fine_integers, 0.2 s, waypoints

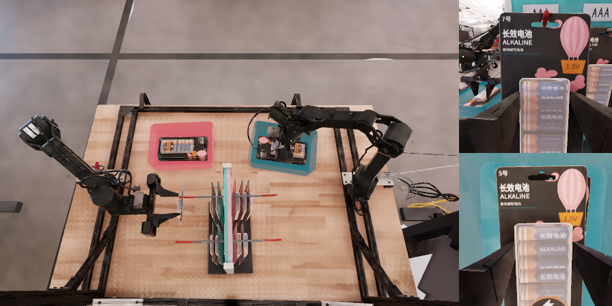R 173 -180 50, 5 22 -97, 99 -14 1, 56. L -104 163 226, 3 -100 2, -100 -3 -1, 50. Camera -312 -7 1026, 42 2 -91, 1 -100 -1
17269,-18020,4974,-22581,-19590,-2737,5561,-10374,16289,22642,12081,-11879,12527,5002

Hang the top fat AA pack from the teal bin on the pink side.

17238,-18031,5002,-22563,-19552,-2656,1477,-10369,15567,22556,12038,-11816,12461,821
